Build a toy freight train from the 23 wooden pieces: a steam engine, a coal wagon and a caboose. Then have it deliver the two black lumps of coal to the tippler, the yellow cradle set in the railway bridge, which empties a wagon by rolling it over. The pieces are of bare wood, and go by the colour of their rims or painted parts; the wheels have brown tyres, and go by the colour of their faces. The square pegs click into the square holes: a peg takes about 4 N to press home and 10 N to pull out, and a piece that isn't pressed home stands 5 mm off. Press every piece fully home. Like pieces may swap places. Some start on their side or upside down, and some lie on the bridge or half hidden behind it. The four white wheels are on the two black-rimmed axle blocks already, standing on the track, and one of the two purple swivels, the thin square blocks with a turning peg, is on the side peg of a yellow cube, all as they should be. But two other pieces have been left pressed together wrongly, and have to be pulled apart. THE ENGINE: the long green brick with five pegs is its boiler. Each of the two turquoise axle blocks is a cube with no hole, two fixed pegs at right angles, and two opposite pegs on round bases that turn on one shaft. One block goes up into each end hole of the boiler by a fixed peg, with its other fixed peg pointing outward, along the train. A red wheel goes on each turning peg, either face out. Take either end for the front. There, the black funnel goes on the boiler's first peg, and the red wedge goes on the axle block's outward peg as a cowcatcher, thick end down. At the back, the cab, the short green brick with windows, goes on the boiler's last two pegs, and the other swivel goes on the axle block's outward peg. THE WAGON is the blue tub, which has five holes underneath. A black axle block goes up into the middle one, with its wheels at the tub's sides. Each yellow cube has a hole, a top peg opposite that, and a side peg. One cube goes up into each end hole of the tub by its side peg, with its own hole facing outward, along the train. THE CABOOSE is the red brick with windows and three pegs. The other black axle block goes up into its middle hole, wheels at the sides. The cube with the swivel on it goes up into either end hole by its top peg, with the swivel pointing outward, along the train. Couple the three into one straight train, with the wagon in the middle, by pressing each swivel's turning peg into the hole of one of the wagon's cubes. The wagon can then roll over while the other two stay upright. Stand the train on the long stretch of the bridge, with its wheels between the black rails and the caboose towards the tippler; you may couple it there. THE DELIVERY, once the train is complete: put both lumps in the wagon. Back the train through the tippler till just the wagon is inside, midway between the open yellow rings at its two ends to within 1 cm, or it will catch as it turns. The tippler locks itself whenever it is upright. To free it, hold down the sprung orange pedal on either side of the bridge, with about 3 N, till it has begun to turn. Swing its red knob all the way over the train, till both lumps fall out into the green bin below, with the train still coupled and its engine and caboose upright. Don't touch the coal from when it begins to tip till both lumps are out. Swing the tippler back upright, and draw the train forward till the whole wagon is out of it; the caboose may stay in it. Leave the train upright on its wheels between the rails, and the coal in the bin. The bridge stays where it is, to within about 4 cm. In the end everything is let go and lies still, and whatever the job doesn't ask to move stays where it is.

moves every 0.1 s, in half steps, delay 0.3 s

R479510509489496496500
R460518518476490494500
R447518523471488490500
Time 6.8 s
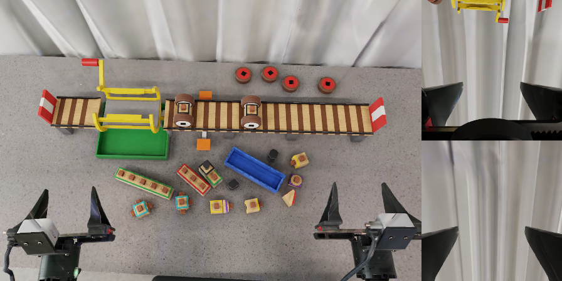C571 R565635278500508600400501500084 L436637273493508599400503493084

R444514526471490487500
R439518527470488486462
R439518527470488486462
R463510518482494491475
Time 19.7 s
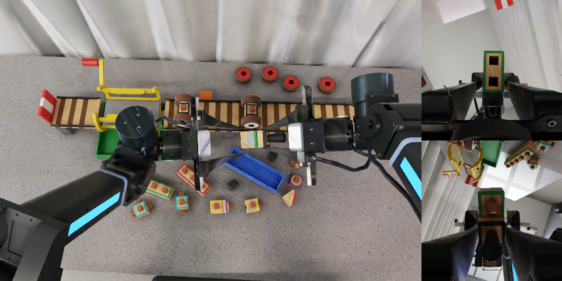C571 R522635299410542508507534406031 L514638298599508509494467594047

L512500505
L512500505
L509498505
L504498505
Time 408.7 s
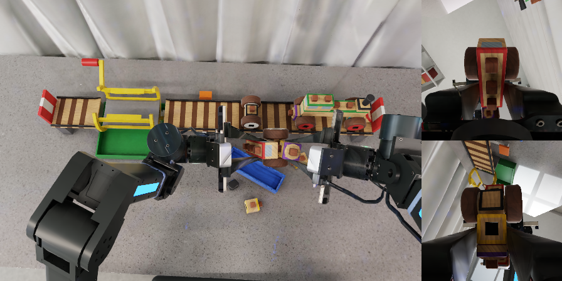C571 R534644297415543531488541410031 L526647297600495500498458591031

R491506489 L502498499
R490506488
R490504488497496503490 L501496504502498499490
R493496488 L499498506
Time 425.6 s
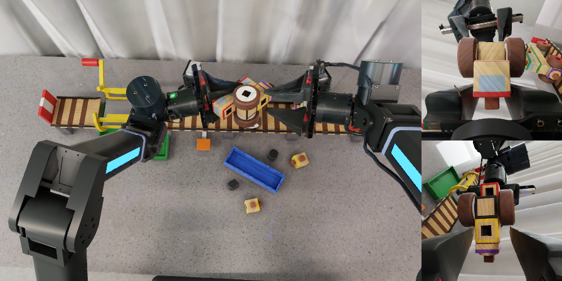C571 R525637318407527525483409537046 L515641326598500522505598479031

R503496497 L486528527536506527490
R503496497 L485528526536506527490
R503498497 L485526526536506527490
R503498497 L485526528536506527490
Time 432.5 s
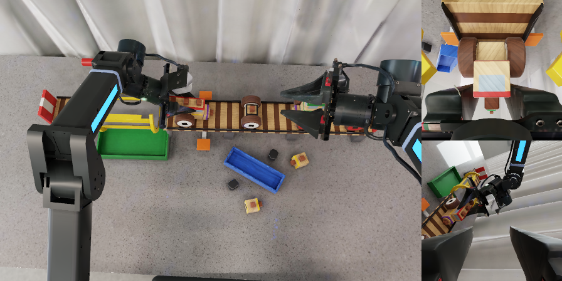C571 R532634316407527524483408536046 L488679336579561499501501600031

L497504500
L497504500
L497504500
L497504500
L497504500
L497504500
L497504500
hold
L498502501500500503516
L498502501500500503516
L500502500501500502514
L507490499501500494500
R506500498492510499500 L502486499
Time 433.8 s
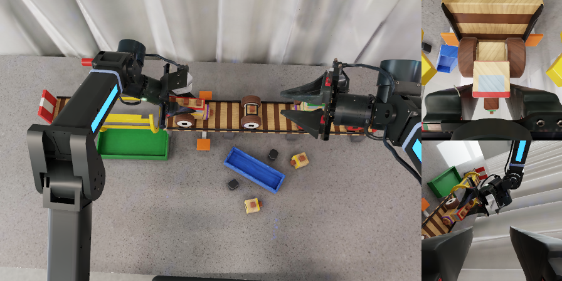C571 R532634316407527524483408536046 L487680336578563499501501600038

R513498497483518501500 L496484498
R520498499478526502512 L493484501
R521498501477530501512 L494482502
R523498499476534502507 L497482503
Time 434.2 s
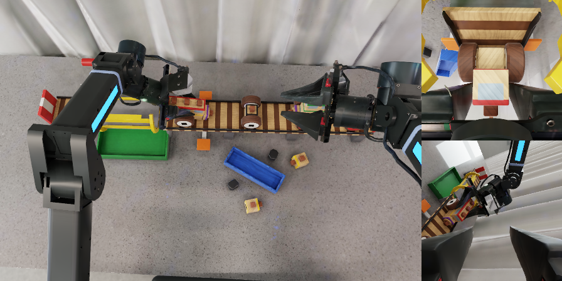C571 R532634315407528526484410540046 L487680336577563499501500600045

R526496500474536503500 L500484500
R528496500471536503500 L500486500
R528498500470538504500 L500486500
R529498497470538504500 L498484501
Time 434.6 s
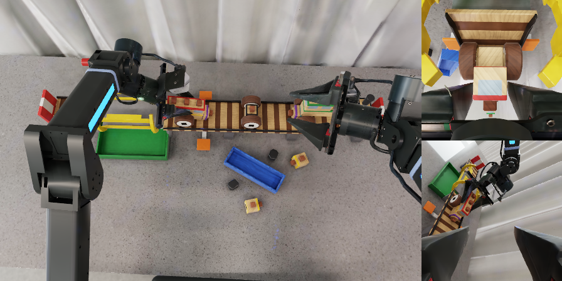C571 R536634313413531538494416554057 L485679336577564499500500600045

R529498497470538504500 L498484501
R530498499470538504500 L498484501
R530502496470540504500 L500484500
R529504494468540506500 L500484500
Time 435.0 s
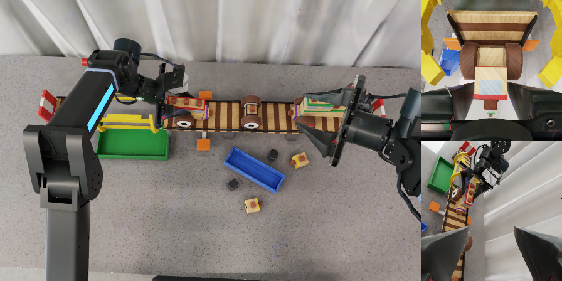C571 R541633312421536550509427568057 L484679336577564499500501600045

R529504494468540506500 L500482503
R532518494467540504500 L500484503
R532532492467540504500 L500484500
R530556493468538506500 L502488499
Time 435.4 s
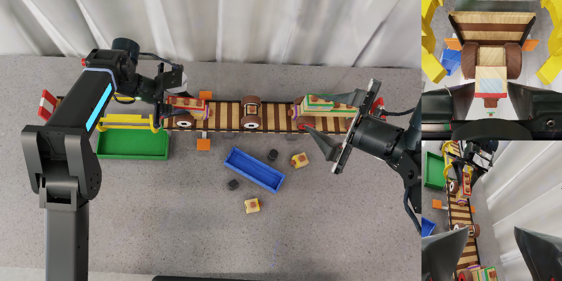C571 R545633311432544559527440576057 L484679336577564499501501600045

R530570493470538504500 L500488500
R522550498481526503500 L502488499
R521550501483526501500 L500488500
R521560501483528501500 L500488500
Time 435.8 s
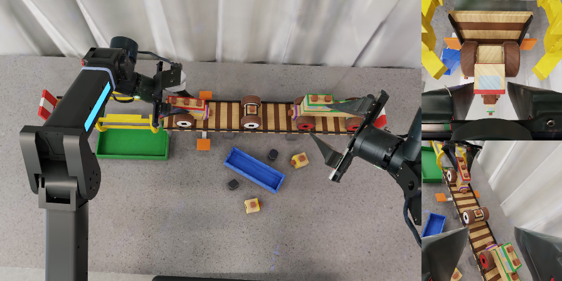C571 R549638309443553563543454578057 L483678336577564500500500600045

R522560498483526501500 L500488500
R522560498481528503500 L500486500
R524564498481530503500 L501486502
R522560498483526501500 L503486500
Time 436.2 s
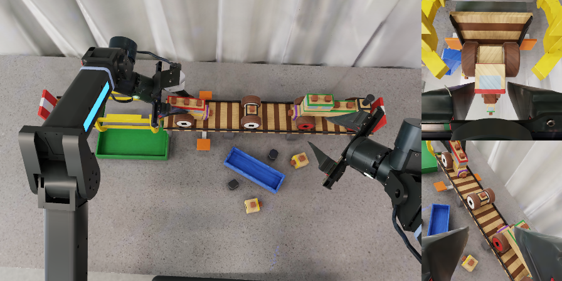C571 R553650307453561563557467575057 L483678336577564499501500600045

R522560498483528501500 L502486499
R524566498480530501500 L500486500
R522560495480528501500 L500486500
R523560496481528503500 L500486500
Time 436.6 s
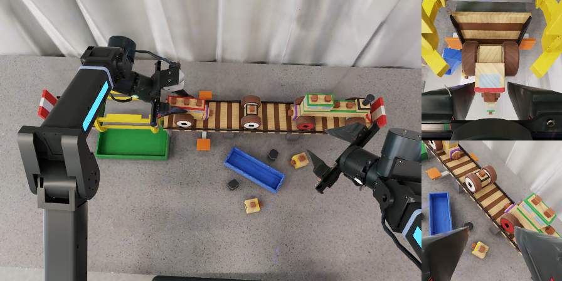C571 R556662306460568562568476569057 L482677336577564499501500600045

R525566495481530503500 L500486500
R522560492483526501500 L500486500
R522560492480528501500 L500486500
R522564495480528501500 L500484500
